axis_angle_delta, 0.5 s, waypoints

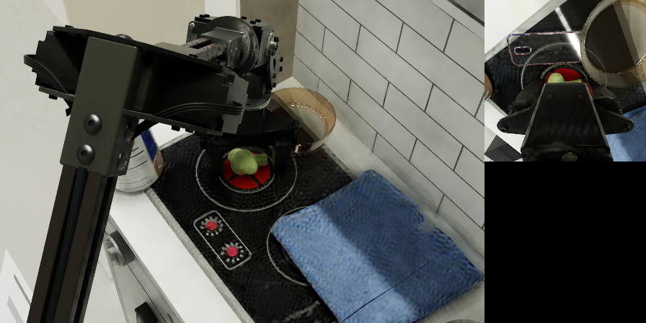R 330 257 15, -2 -2 -100, 85 -53 -1, 56. Camera 72 -106 569, 35 51 -78, 82 -57 0

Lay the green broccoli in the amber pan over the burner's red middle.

position: -0.6 0.2 6.8; rotation: -0.07 -0.83 0.56 0.7
